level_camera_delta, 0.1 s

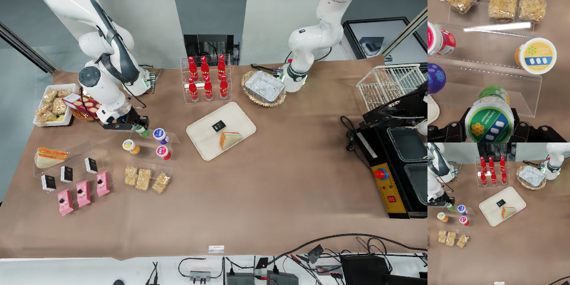R -398 738 391, 1 100 0, -100 1 4, 54. Camera 948, -4 92 38, 100 4 0

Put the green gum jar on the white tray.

R500484503500500500460
